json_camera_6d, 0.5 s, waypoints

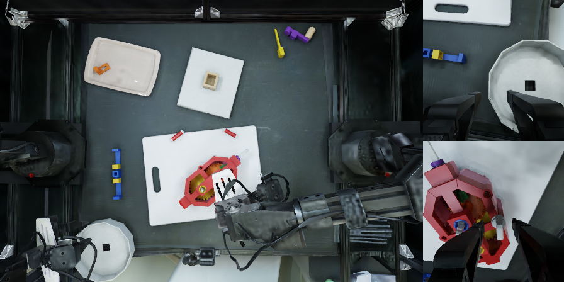R 42 141 588, 2 2 100, 35 94 -2, 34. L -346 249 607, 39 -3 92, 17 98 -4, 36. Camera 701, 1 -3 -100
{"right": {"position": [0.042, 0.141, 0.588], "rotation": [0.938, -0.347, -0.010, 0.347, 0.938, -0.023], "gripper": 0.034}, "left": {"position": [-0.346, 0.249, 0.607], "rotation": [0.906, -0.172, -0.387, 0.172, 0.984, -0.035], "gripper": 0.036}}

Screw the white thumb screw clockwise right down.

{"right": {"position": [0.038, 0.141, 0.570], "rotation": [0.237, -0.971, 0.028, 0.972, 0.237, -0.005], "gripper": 0.034}, "left": {"position": [-0.346, 0.250, 0.607], "rotation": [0.906, -0.171, -0.388, 0.171, 0.985, -0.035], "gripper": 0.037}}
